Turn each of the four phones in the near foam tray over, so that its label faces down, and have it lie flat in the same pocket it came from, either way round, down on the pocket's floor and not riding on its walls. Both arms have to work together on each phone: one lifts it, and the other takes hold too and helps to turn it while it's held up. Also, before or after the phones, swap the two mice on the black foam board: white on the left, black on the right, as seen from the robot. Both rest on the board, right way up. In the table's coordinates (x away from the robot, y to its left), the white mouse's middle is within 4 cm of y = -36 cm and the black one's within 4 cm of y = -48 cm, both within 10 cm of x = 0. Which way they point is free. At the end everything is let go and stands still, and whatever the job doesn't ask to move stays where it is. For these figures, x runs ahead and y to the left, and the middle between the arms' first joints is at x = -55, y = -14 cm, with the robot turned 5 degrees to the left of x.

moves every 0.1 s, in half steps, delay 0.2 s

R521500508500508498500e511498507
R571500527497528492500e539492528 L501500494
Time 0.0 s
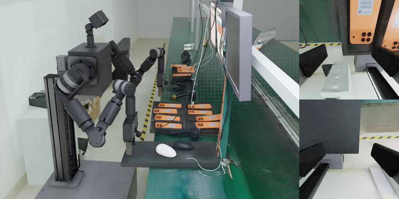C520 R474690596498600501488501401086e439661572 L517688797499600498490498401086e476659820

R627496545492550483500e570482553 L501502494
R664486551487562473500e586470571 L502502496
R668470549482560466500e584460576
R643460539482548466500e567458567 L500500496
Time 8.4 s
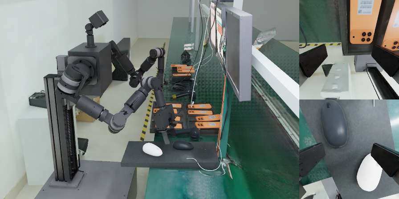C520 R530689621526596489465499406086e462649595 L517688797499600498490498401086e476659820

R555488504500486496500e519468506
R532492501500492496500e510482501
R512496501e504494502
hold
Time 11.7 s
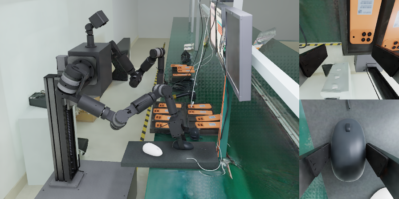C520 R542698622530595491475499403061e463649600 L517688797499600498490498401086e476659820

R500486500
hold
hold
hold
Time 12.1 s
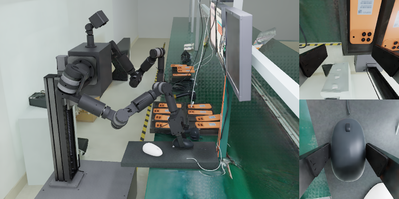C520 R542695622530595491476499403061e463649598 L517688797499600498490498401086e476659820

R492502467502498502490e492508479
R473504394502494502490e467526431
R453498336500492500490e445536399
R457492360498494498490e451524419
R480498440e478508466
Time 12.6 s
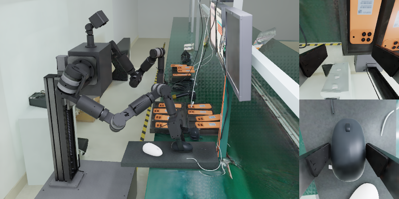C520 R537695604530595494481500402061e460651591 L517688797499600498490498401086e476659820

R495500488
hold
hold
hold
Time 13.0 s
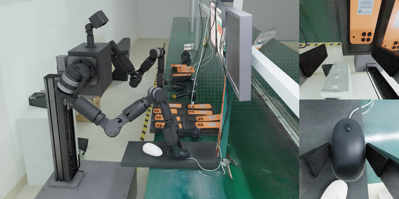C520 R534694595530595493481499402061e454654583 L517688797499600498490498401086e476659820

R500510500
R500520500
R500520500
R500514500
R500506500500500500526
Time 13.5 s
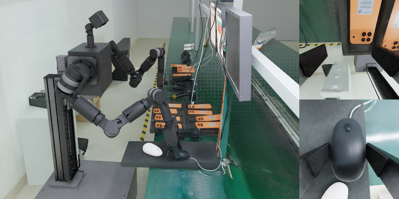C520 R534697595530595494481499402061e454655583 L517688797499600498490498401086e476659820

R500502500500500500526
R500500500500500500510
hold
hold
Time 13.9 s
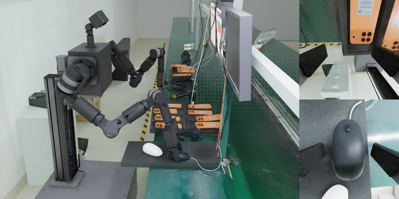C520 R534698595530595494481499402086e453655583 L517688797499600498490498401086e476659820

hold
R500488500
R500476500
R502470500
R500472500
R500472500
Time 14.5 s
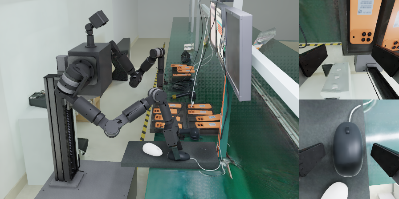C520 R534694595530595493481499402086e455654583 L517688797499600498490498401086e476659820

R500472500
R500470500
R500482500
R500494500
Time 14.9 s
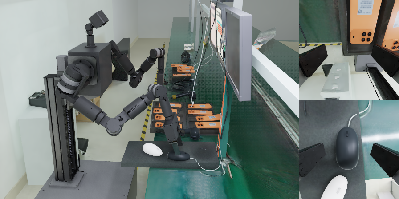C520 R534688595530595493481499402086e456652582 L517688797499600498490498401086e476659820

hold
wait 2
R493500507498504502500e501504510
R474502525496510502500e499518528
R448502544494518501500e491536549
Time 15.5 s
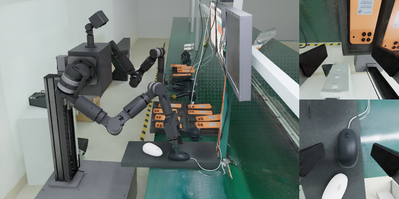C520 R533688595529595493480499402086e457652585 L517688797499600498490498401086e476659820

R425498552494530501500e483546566
R409494556498540498500e476550579
R401490551504544496500e469550584
R402492541508544497500e466542578
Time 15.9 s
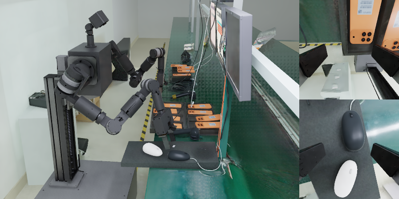C520 R519686605527595483458496409086e454659596 L517688797499600498490498401086e476659820

R415494531508540499500e470530561
R444496518506526499500e480516538
R479500506502508500500e492508515
R496502502
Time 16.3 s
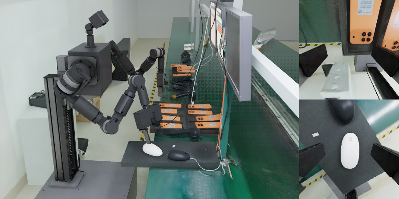C520 R502685612524595481435501424086e449666608 L517688797499600498490498401086e476659820

hold
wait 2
R500512498
R500524498
R498528500
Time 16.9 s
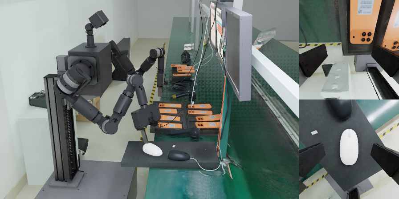C520 R501686612524595482435502424086e447667610 L517688797499600498490498401086e476659820

R498528500
R500522500e490506477
R500522500e491504475
R500522498
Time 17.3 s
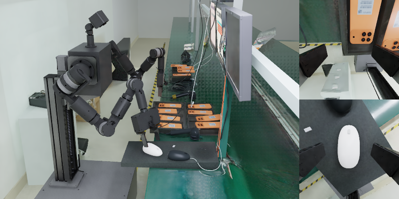C520 R501691612524595481435501424086e444670608 L517688797499600498490498401086e476659820

R500522498
R500520500
R498518500
R498516500
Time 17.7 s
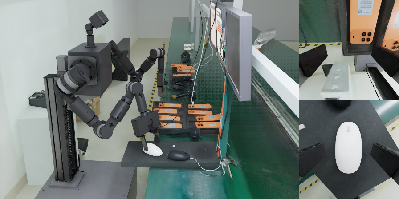C520 R501696612524595481435501424086e442671605 L517688797499600498490498401086e476659820

R500514500e494502485
R500512500e496500484
R500508498
R500508500
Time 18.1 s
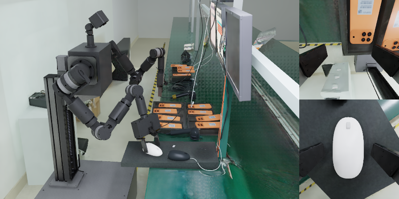C520 R501699612524595481435501424086e440672603 L517688797499600498490498401086e476659820

R500510500
R500510500
R500506500
R500502500500500500463
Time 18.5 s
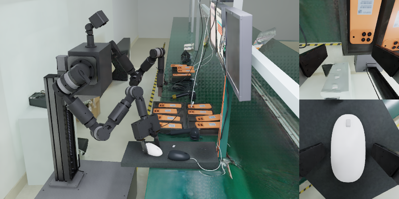C520 R501700612524595481435501424086e439672603 L517688797499600498490498401086e476659820

R500500500500500500463
R500500500500500500484
R500500500500500500490
R500500500500500500491
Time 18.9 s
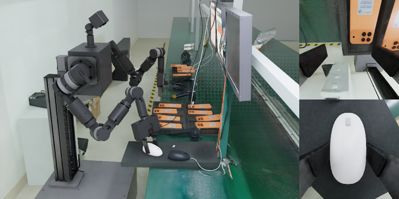C520 R501701612524595481435501424059e439672603 L517688797499600498490498401086e476659820

R500500500500500500491
R500494500
R500488500
R500482500
R500480500
R500488500
R500496500e505496491
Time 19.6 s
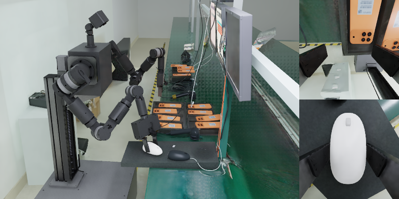C520 R501698612524595481435501424059e440671602 L517688797499600498490498401086e476659820

Re503496490
hold
hold
hold
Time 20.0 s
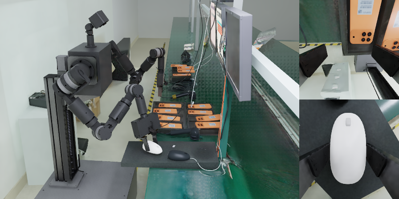C520 R501697612523595481435501424059e442670602 L517688797499600498490498401086e476659820

R511500507e509496505
R539500526e526486519
R567498547502502500490e544472536
R583494560e555462546
R581492562e553456549
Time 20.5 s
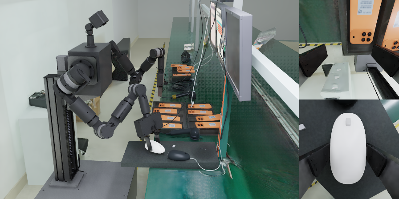C520 R508698616523595481434501425059e446667606 L517688797499600498490498401086e476659820

R566490553e545460542
R542492536e527472527
R518496514e511488511
R504498502
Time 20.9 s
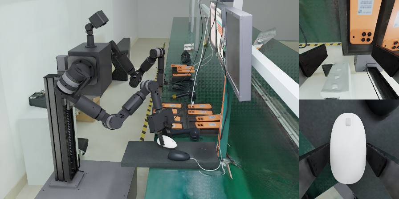C520 R522696627523595481434501425059e454661613 L517688797499600498490498401086e476659820

hold
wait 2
R500510500
R500520500
R500518500
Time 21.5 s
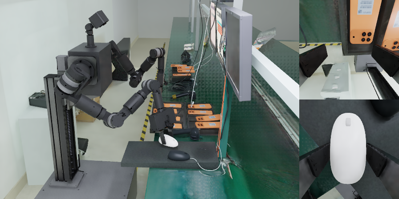C520 R523696628524595482434502425059e455660614 L517688797499600498490498401086e476659820

R500514500e502498478
R500508500498500500528e506496479
R500502498498498500528
R500498500500500500511
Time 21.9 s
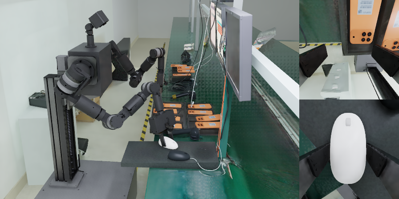C520 R522700627523595481434501425075e455660612 L517688797499600498490498401086e476659820

hold
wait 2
R500488500
R500476500
R500472500
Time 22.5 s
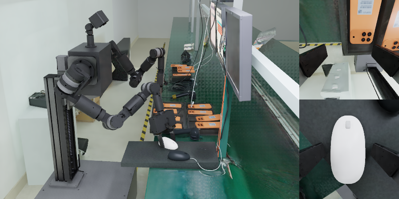C520 R523699627523595481434501425086e456660612 L517688797499600498490498401086e476659820

R500472500
R500472500e518480482
R500472500e520478480
R502470498
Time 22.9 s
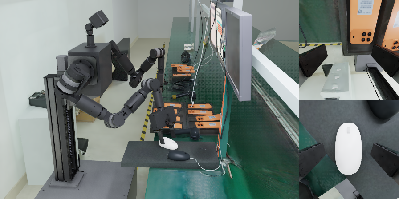C520 R522693629524595482434502425086e458657611 L517688797499600498490498401086e476659820

R502472500
R500486500
R500496500
hold
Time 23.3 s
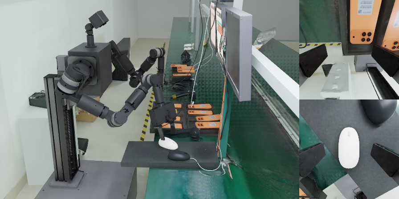C520 R523688628524595481434501425086e461654610 L517688797499600498490498401086e476659820

hold
R498498502496496498500e498502502
R499494510485486494500e495506509
R499490524474476487500e490510519
R492484543466468481500e485516528
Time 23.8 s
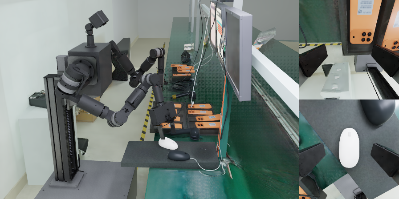C520 R523687629527594478438499422086e460655611 L517688797499600498490498401086e476659820

R488480558463460478500e481516532
R483476570465458478500e478518535
R480474573470462479500e479514534
R479478565478470484500e485510528
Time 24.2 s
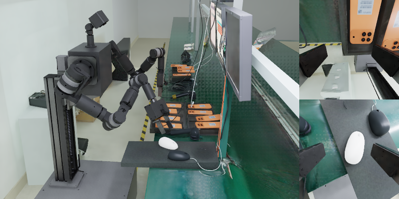C520 R521683640549580465460485409086e457657617 L517688797499600498490498401086e476659820

R484488540487480489500e490508515
R494494515496492496500e494504505
hold
hold
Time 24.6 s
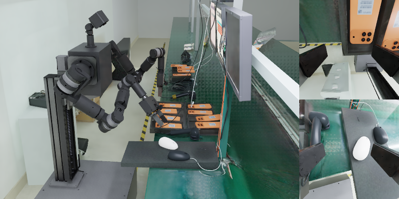C520 R517679650561572466474478406086e454659621 L517688797499600498490498401086e476659820

hold
hold
R506496503498496496500e500500498
R522486514489486489500e502500496
R537470530478474478500e503498494
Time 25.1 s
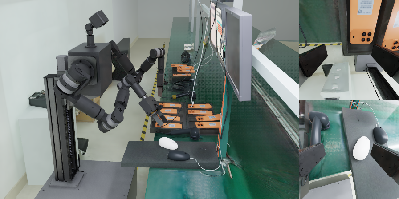C520 R518679650561571466474477406086e454659621 L517688797499600498490498401086e476659820

R547456547469460469500e505496489
R548446569458448462500e506496485
R538442593447440459500e506496485
R518446617439434456500e506496485
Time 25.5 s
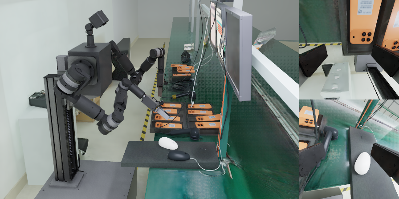C520 R527671660583548472494458409086e455658619 L517688797499600498490498401086e476659820

R490460636435430455500e506498483
R461482647431428457500e504498483
R433508646429430459500e504500483
R412532634434434461500e503500486
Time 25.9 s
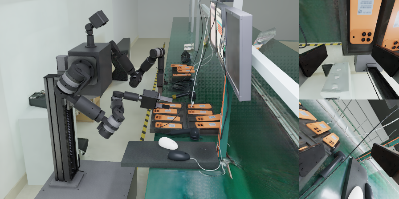C520 R525662688599512507514419444086e456658616 L517688797499600498490498401086e476659820

R401550613442442466500e501502486
R405556587451452471500e501502490
R422550559464462480500e501500490
R453532531479478488500e501500492
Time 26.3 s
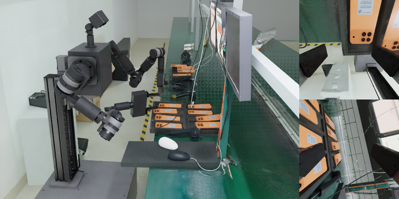C520 R505671713588499548504401490086e457658613 L517688797499600498490498401086e476659820

R483512510491492495500e500500498
R496502502
hold
hold
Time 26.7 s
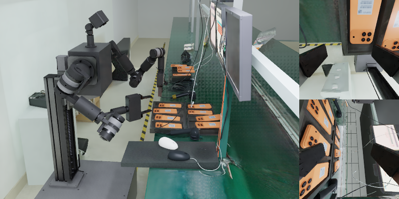C520 R499675717583500556500400500086e457658612 L517688797499600498490498401086e476658819

hold
L511506491e504496498
L539520468e515486492
L565534447e527476487
L575544444e533470484
L568542455504500498500e529472485
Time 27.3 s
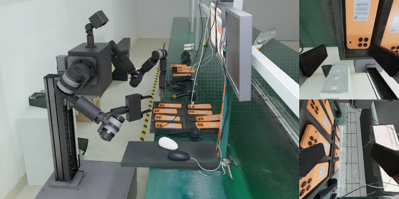C520 R499675717583500556500400500086e457658612 L524692791499600498489498401086e478656818

L545528473e519480490
L519510490e508492497
L504502500
hold
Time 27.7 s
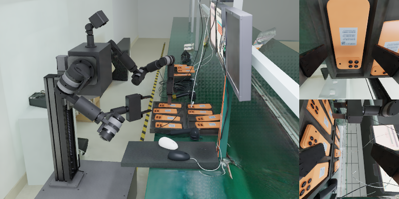C520 R499675717583500556500400500086e457658612 L534699785500600500490500401086e483652816

hold
hold
L500500500500498498495
L500500500500498498495
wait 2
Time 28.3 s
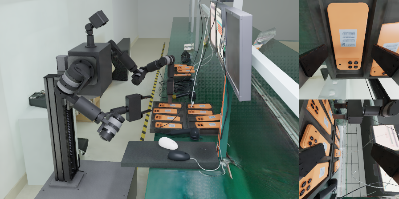C520 R499675717583500556500400500086e457658612 L534698784501600499490500401083e483652816

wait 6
L502510500e496506498
L502530500498500498500e483520496
L500536502e480526498
L498520502e488514499
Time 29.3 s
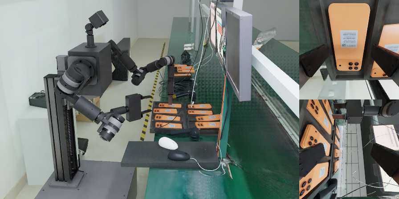C520 R499675717583500556500400500086e457658612 L535701785502600499491499400082e482653816

L498504500
hold
hold
hold
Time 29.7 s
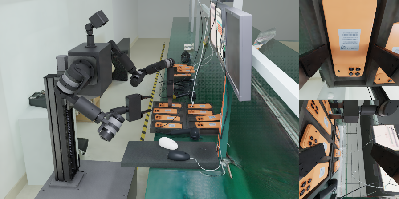C520 R499675717583500556500400500086e457658612 L534704785502600499491499400082e480656815

L500504500e496504500
L498512498e492510497
L498514498e491512495
L498508500e494508499
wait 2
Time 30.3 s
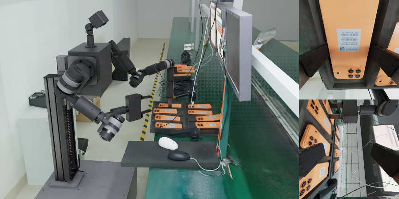C520 R499675717583500556500400500086e457658612 L534705785502600499491499400082e480657814

hold
hold
L500500500498500500483
L500500500498500500483
L500500498500500500489
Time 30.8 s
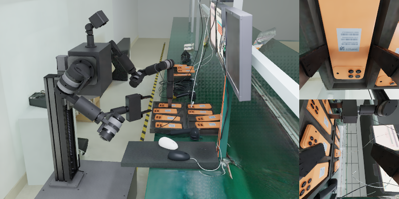C520 R499675717583500556500400500086e457658612 L534705785502600499491499400077e479657814

L500500500500500500489
L500500500500500500489
L500490500
L500480500
L500474500
